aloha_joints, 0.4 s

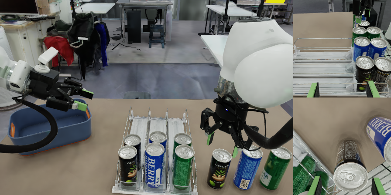R joints 39 -30 -4 -152 -3 123 78, 305 -194 138, 0 1 -100, -65 -76 -1, 66. L joints -14 -12 17 -142 -70 102 131, 418 192 217, -4 -94 -34, -100 4 1, 63. Camera -153 20 558, 87 -1 -49, 0 -100 1
[-0.247, -0.215, 0.299, -2.483, -1.218, 1.775, 2.283, 0.77, 0.683, -0.517, -0.073, -2.652, -0.046, 2.146, 1.366, 0.79]

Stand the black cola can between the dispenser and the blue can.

[-0.247, -0.215, 0.299, -2.483, -1.218, 1.775, 2.283, 0.77, 0.651, -0.632, -0.071, -2.481, -0.044, 1.853, 1.328, 0.79]
